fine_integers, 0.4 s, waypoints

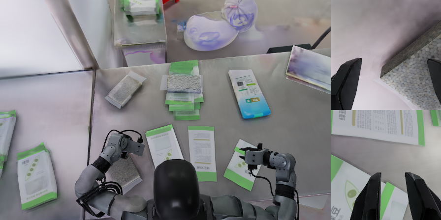R 213 -286 118, 41 57 -71, 90 -16 40, 23. L 276 204 62, 9 -7 -99, -94 31 -11, 65. Camera -17 29 1001, 46 0 -89, -5 -100 -2
21346,-28582,11824,-19936,-19470,-11312,2327,27637,20360,6175,-18149,25243,-1748,6466

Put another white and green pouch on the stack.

23140,-28863,9482,-16184,-25304,-7553,2329,29711,24884,6321,-13441,26816,-1049,6612
